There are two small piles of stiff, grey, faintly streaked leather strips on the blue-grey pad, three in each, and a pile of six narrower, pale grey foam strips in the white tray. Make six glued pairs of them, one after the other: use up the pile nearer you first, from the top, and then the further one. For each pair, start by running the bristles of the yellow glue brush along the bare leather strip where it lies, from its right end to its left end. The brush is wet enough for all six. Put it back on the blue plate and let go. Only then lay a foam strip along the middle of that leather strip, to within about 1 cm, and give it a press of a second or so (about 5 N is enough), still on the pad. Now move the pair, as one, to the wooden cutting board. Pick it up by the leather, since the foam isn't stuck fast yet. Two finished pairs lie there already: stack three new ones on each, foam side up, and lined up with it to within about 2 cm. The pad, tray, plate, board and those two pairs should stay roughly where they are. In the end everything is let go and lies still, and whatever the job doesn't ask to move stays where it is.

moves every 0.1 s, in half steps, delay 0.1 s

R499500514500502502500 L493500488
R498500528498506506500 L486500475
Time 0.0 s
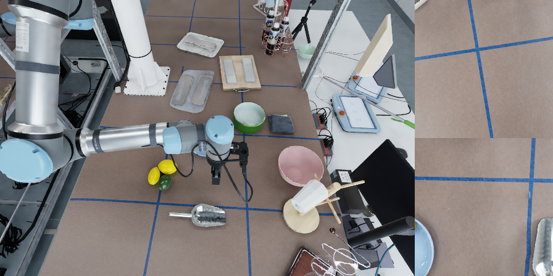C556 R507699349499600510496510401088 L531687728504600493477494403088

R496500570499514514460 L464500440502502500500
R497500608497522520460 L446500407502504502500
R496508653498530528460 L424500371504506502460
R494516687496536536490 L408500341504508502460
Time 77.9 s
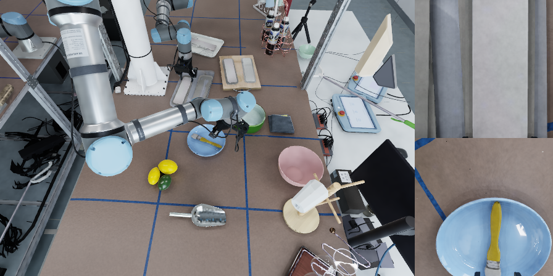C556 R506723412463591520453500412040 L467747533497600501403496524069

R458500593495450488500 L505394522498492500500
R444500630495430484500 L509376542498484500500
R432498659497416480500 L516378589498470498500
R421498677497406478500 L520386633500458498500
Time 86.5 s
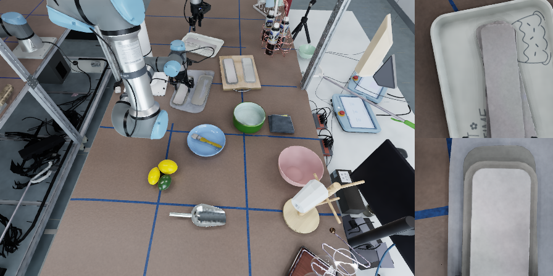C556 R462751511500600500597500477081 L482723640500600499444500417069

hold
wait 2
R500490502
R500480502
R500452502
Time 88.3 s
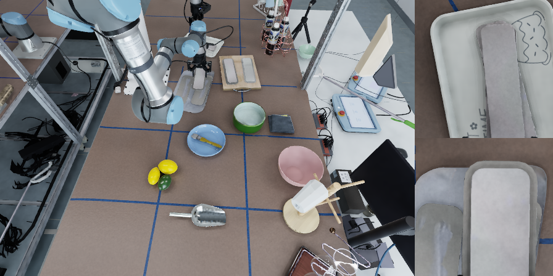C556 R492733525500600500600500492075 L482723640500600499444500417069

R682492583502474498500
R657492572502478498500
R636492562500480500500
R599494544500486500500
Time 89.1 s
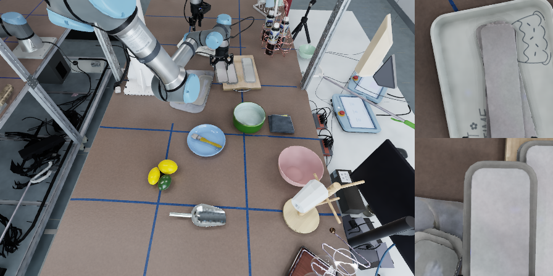C556 R522733539500600500600500508075 L482723640500600499444500417069

R510494503
R508496503
R506496502
R506496502
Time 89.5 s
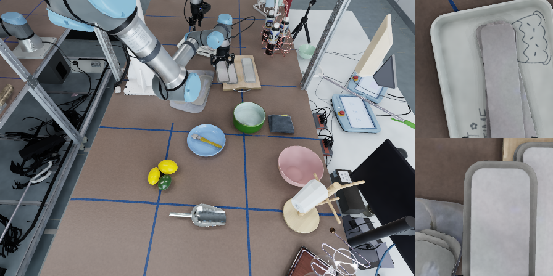C556 R523733540500600500600500508075 L482723640500600499444500417069

R506494502
R506494502
R506494502
R504494502
R504496502
R504496502
R504496502
R504496502
R504496500
R504496500
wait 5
R504500508
R511500513
R530504530
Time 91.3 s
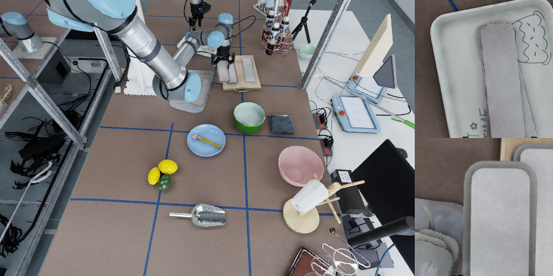C556 R524732540500600500600500508075 L482723640500600499444500417069

R545508543
R562524558
R572540568
R568556566
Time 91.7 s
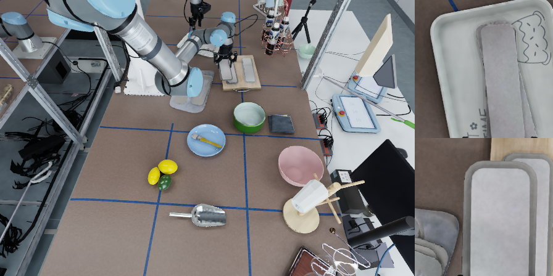C556 R530733546500600500600500508075 L482723640500600499444500417069

R562566558
R545560541
R530550526
R517538513
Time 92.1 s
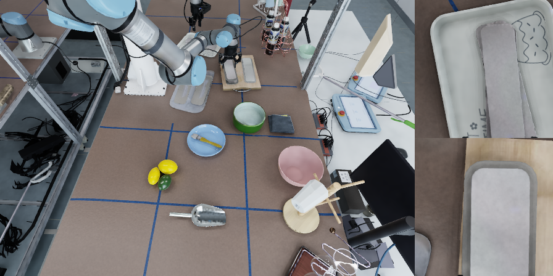C556 R536740552500600500600500508075 L482723640500600499444500417069

R508528505
R502520502500500500508
R500516502500500500508
R498512502500500500508
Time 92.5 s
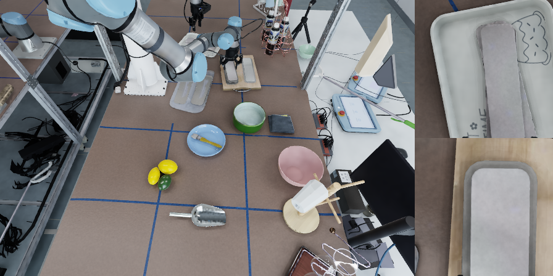C556 R538743553500600500600500508075 L482723640500600499444500417069

R496508502500500500508
R496506502
R494506500
R494506500
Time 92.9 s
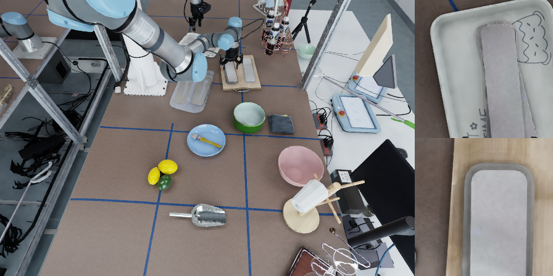C556 R538744553500600500600500508083 L482723640500600499444500417069

R494506500
R494506500
R494506500
R494506500
R496504500
R498504498
hold
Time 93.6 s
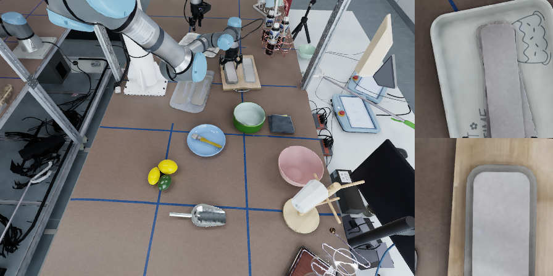C556 R538744554500600501600500508083 L482723640500600499444500417069

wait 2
R502492498
R502482498
R499456490498504500500
R499432484498508500500
R493410448496522500500
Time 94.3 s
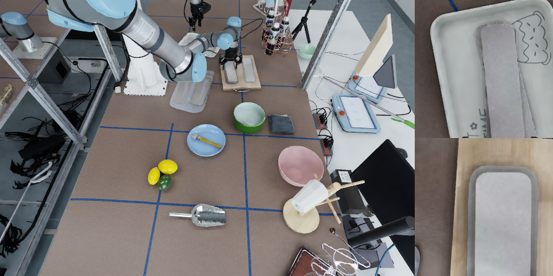C556 R537743553500600500600500508083 L482723640500600499444500417069

R487396417494536500500
R476398369490556501460
R467402332486572501460
R462424302484584503460
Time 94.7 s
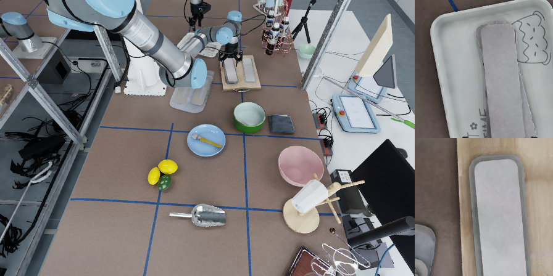C556 R535732545500600498600500495082 L482723640500600499444500417069

R456446284482590503490
R454466274482594505473
R452478271482596507489
R452486271483598511500
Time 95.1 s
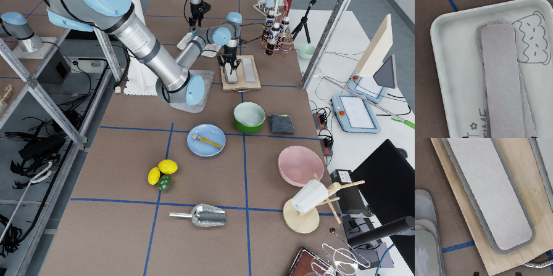C556 R530725520496600491591500460042 L482723640500600499444500417069

R452490271483598513500
R452492271485600513500
R452492273487600515500
R450494273489600515500
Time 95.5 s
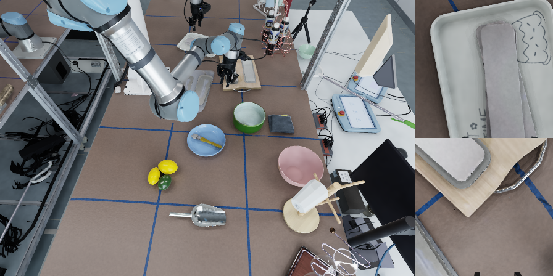C556 R524724493486598488568500427040 L482723640500600499444500417069

R450494273491598517500
R450494275493598518500
R450492275495598518500
R450492275497598520500
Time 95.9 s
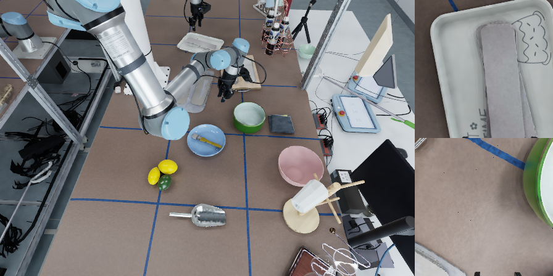C556 R518724465475596491533500405040 L482723640500600499444500417069

R450492277497598520500
R450492279501598520500
R452492281501598520500
R458494302503588516500
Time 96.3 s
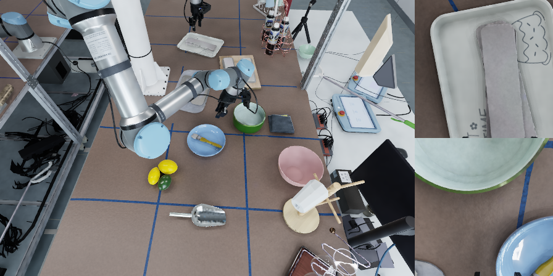C556 R512724438466594503492500400040 L482723640500600499444500417069

R461494324505578514500
R472494370505558510500
R480494407504542508500
R488496443502526504500
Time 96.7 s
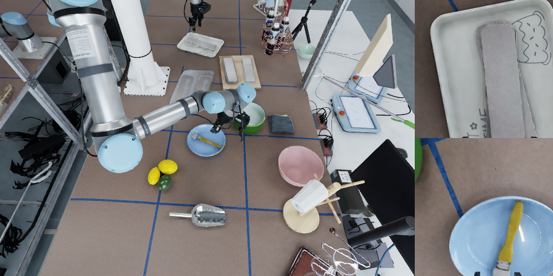C556 R507724417463592516460500408040 L482723640500600499444500417069

R494496468502514502500
R499498484500508500500
R501498492
R502498496
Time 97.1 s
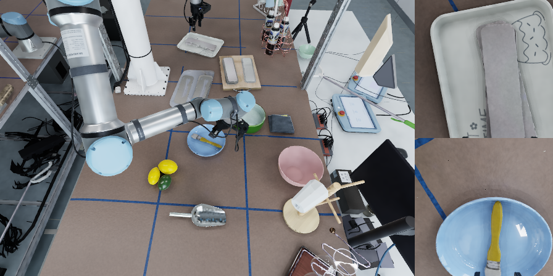C556 R506724412463591519453500412040 L482723640500600499444500417069

R502498498
R502498498
R502496500
R502496500
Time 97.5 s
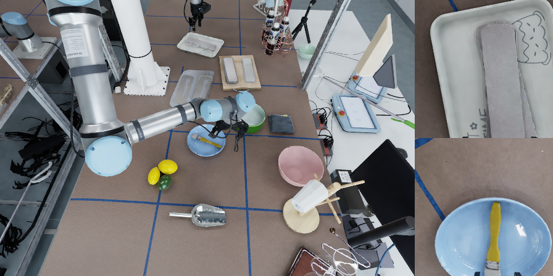C556 R506723411463591520452500412040 L482723640500600499444500417069

R504496500
R502496500
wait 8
R508508496
R513516491500498500500
R521540487
R527560482500496500500
R523584485
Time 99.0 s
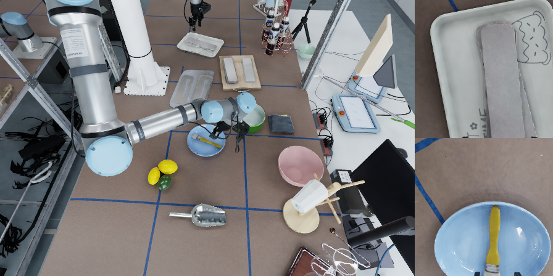C556 R507725410463591519452500412040 L482723640500600499444500417069

R515602491
R508602496
R502596500
R500578502
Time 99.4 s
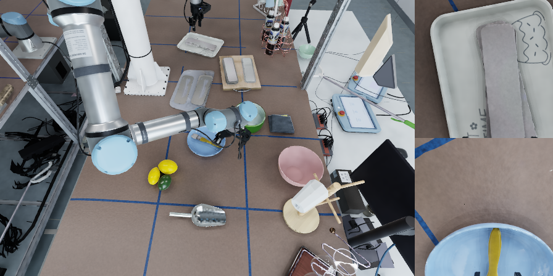C556 R509735408463591519453500412040 L482723640500600499444500417069

R498564502
R498548502
R498538502
R498526502
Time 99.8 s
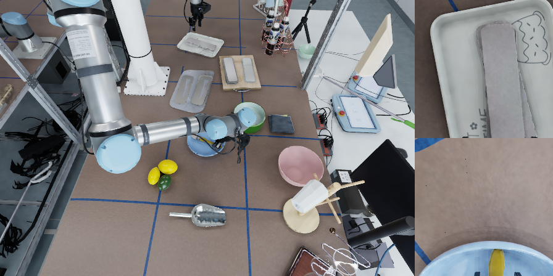C556 R510743408463591519454500411040 L482723640500600499444500417069

R498518502
R498512504
R498508504
R498506504
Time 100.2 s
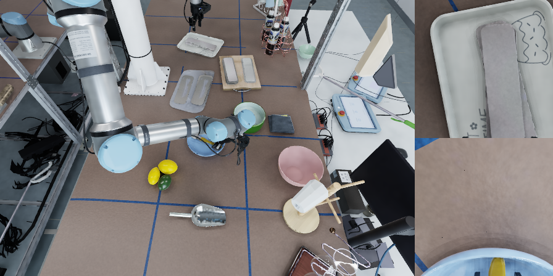C556 R510746408463591519454500411040 L482723640500600499444500417069

R498504502
R498504502
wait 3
R500502502500500502466
R500502502500500502466
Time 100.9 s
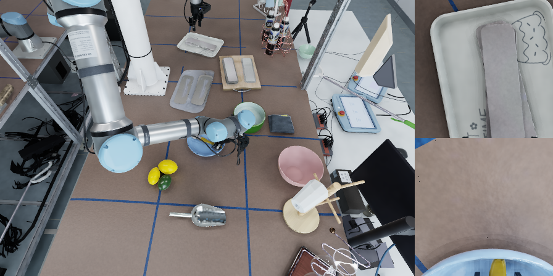C556 R509746408463591519454500411040 L482723640500600499444500417069

R500500502500500500466
hold
R500500500500500500482
R500500500500500500489
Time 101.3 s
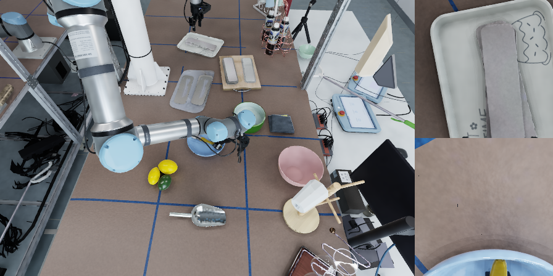C556 R510746409463591519454500411017 L482723640500600499444500417069

R498500500500500500489
R498486500500500500489
R498474500
R498440502500498500490
R498408504
R488382529500486500490
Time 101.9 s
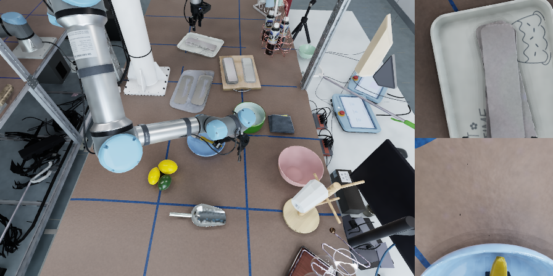C556 R509743409463591519454499411017 L482723640500600499444500417069

R477366554500476500490
R460380599500458498490
R446398636500442496490
R435430670499428490490
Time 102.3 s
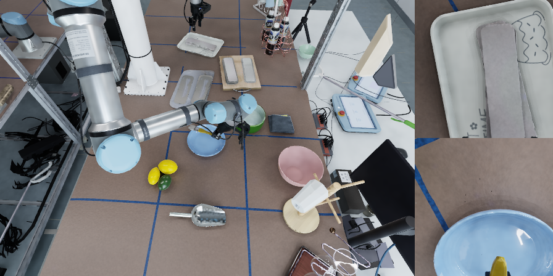C556 R507729415461591515462499408017 L482723640500600499444500417069

R424458691497418484490
R421476703499414478490
R419488709500412472490
R419492713504412468490
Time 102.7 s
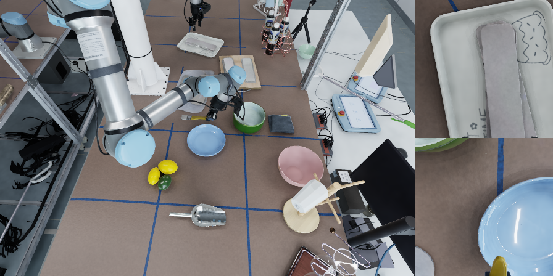C556 R499723437464593502493500400017 L482723640500600499444500417069

R419496715506410466490
R420496719510410465490
R420496719512410465490
R420500721516410467490
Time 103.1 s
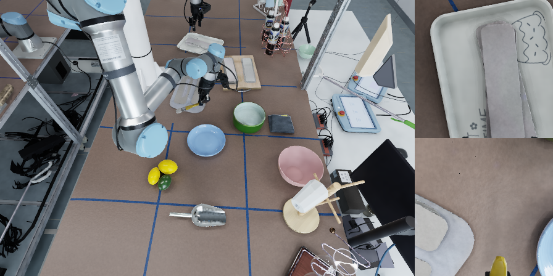C556 R490723462478597493530499405017 L482723640500600499444500417069

R420506721520412469490
R425516703520418473490
R431524685521426477490
R447528644517442483490
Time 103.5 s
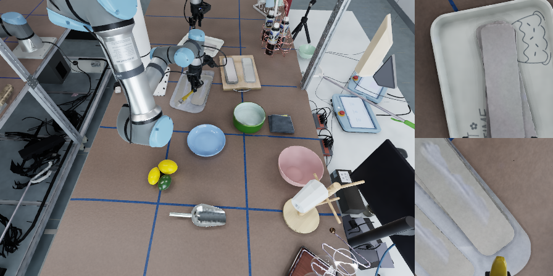C556 R481724488493600494562500422017 L482723640500600499444500417069

R460530605511458489490
R474522566508474494490
R484514537504484496490
R491508521502492498490
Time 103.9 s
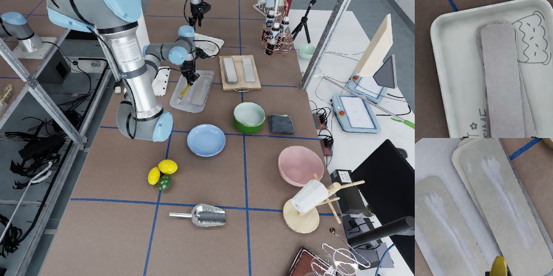C556 R475727502500600499576500436017 L482723640500600499444500417069

R497504510
R498502504
hold
hold
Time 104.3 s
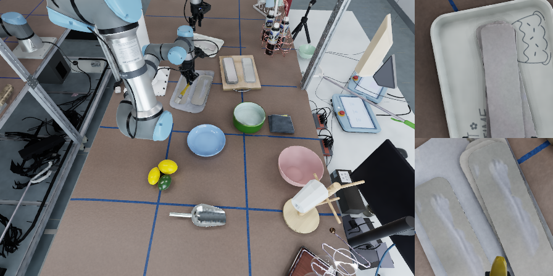C556 R475728504500600500578500437017 L482723640500600499444500417069

hold
R503506510
R507510522500496500490
R512520539500492500490
R519528555500490500490
R517532549500490500490
R514532539500492500490
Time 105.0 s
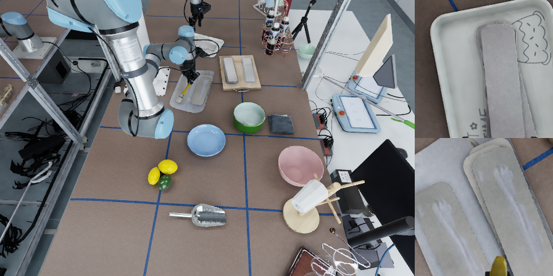C556 R476730508500600500580500439017 L482723640500600499444500417069

R510530529
R505528524
R508522540
R509516556
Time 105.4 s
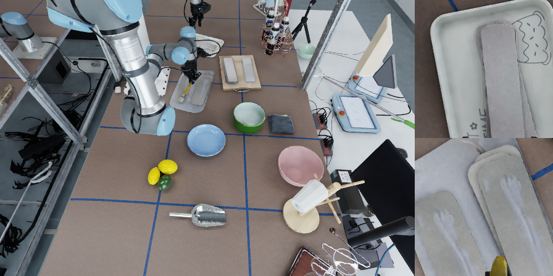C556 R477734512500600500581500441017 L482723640500600499444500417069

R515510575
R518506589
R518504599
R520504603
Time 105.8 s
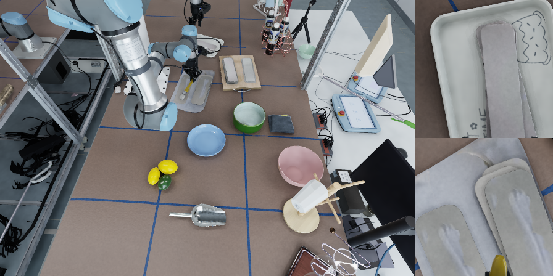C556 R479735520500600500581500442017 L482723640500600499444500417069

R521504607
R521504607
R521502609
R519502609
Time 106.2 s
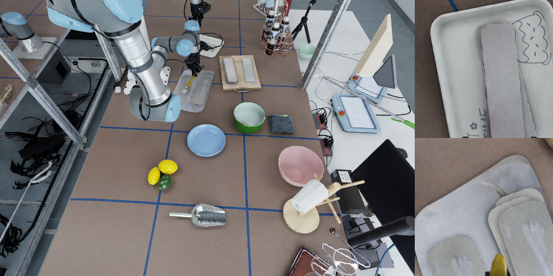C556 R482736534500600500581500442017 L482723640500600499444500417069

R519502609
R519502609
R521502609
R521502609
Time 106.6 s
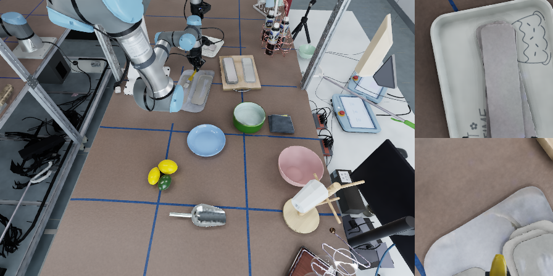C556 R484737545500600500581500442017 L482723640500600499444500417069

R521502609
R521502611
R521502611
R521502611
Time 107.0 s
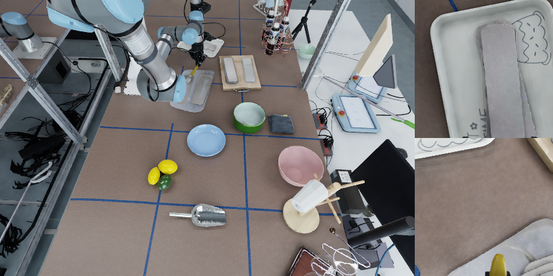C556 R486737558500600500581500442017 L482723640500600499444500417069

R518496603
R518490597
R516462557500506500490
R515434519500510500490
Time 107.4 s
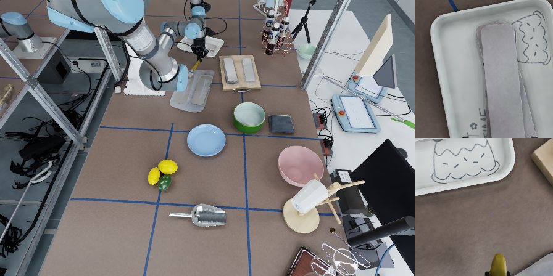C556 R488737571500600500581500442017 L482723640500600499444500417069

R517422457500520500490
R522418404500530500490
R527438352496540504490
R526462314493546508490
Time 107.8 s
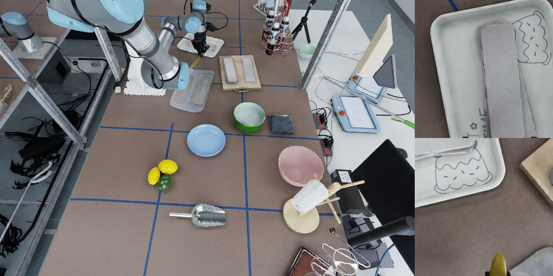C556 R490729569500600500577500436017 L482723640500600499444500417069

R527478292487552515490
R528488278481554521490
R528494272480556525490
R528496270478556529490
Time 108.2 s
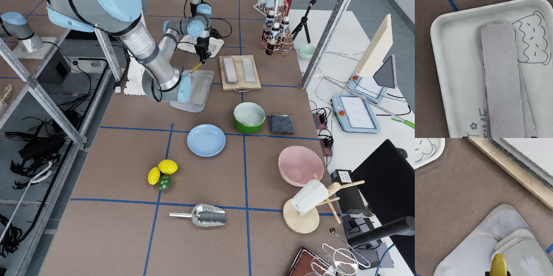C556 R493726545494600496563500422017 L482723640500600499444500417069

R526496270480556531490
R526496270482556533490
R526496272486556531490
R526496272490556527490 L498500500
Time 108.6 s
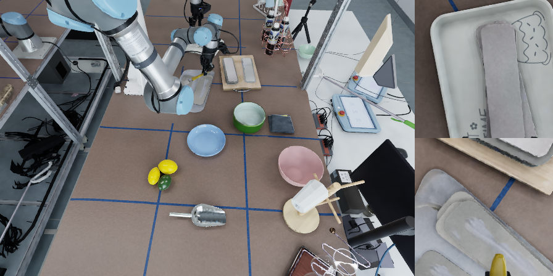C556 R496725518480597490544500410017 L482723640500600499444500417069

R528496274493558520490 L484512501500498500500
R528496274497558512490 L470522504500494500500
R528496274499558508490 L446550505500488500500
R528496274500556504490 L428576508502484500500
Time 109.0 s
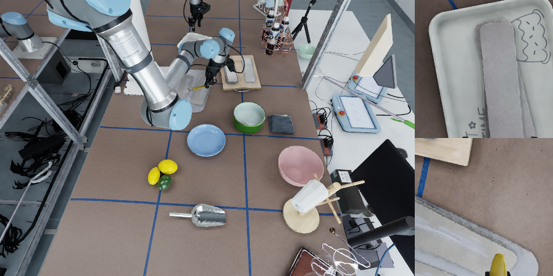C556 R499725491469595493521500402017 L480724640500600499444500417069

R528496274500556502490 L426600509502482500500
R528496274500556500490 L429614510500484500500
R528494274500556500490 L446608507500488500500
R528494274500556500490 L464596506500492500500
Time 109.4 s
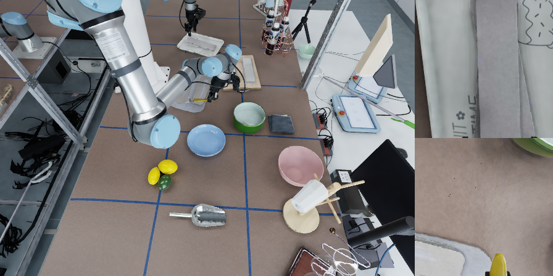C556 R503725464467594500498500400017 L472735641500600500450500413069

R528494274500556500490 L478570505
R528496274500556500490 L490550501
R526500282500554500490 L494532498
R525506290500552500490 L498522498
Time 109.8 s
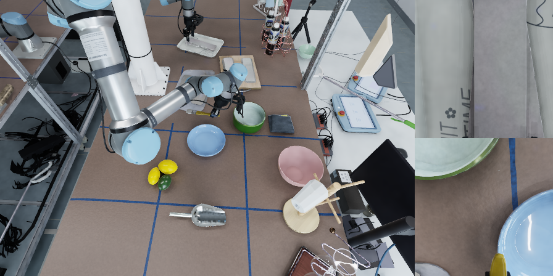C556 R506725438468594508476500403017 L469744642500600500452500412069

R521530320500544500490 L498516498
R517552351500538500490 L500512498
R511568395500526500490 L500508498
R506578432500518500490 L500506498
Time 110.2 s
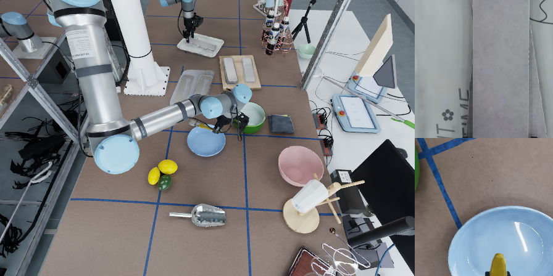C556 R509728416470594514458500409017 L469746642500600500452500412069

R503562460500510500490
R500546476500506500490
R499528488
R498516494
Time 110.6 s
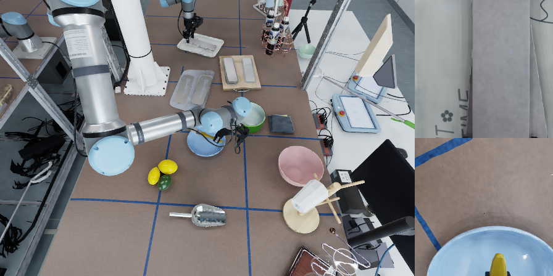C556 R510736409471594515453500412017 L469747642500600500452500412069

R498508496
R498504498
hold
hold
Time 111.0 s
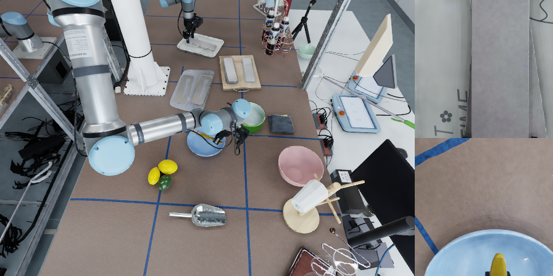C556 R510737409471594515453500412017 L469747642500600500452500412069

hold
R498506498498500498490
R500512498498500496490
R500526498
R500538500
R500542500
R500540500
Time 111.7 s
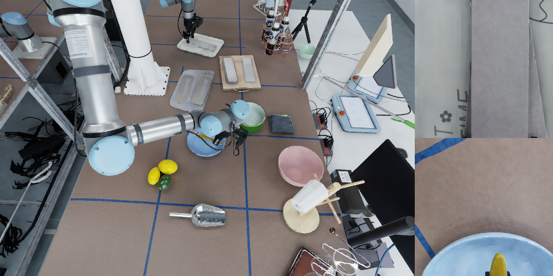C556 R510740409472595515452500412017 L469747641500600500452500412069

R502534500
R502526502
R504520502500500498523 L500500502500500500486
R502514502500500498523 L500500502500500500486
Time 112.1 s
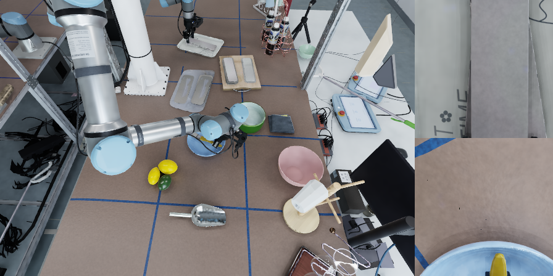C556 R509744408472595514452500412017 L469747641500600500452500412069

R502508504500500498523 L500500500500500500486
R502504504500500500523 L500500500
R502502502500500500512 L500500500500500500495
hold
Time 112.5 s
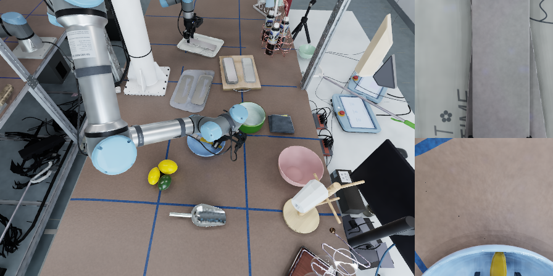C556 R509746409473595514452500412040 L469747642500600500452500412057

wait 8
R500490500 L500488500
R500480500 L500476500
R496452502502500502500 L502446500
R492428504504500506500 L502422500
R481406509507500514500 L505420480500510500500
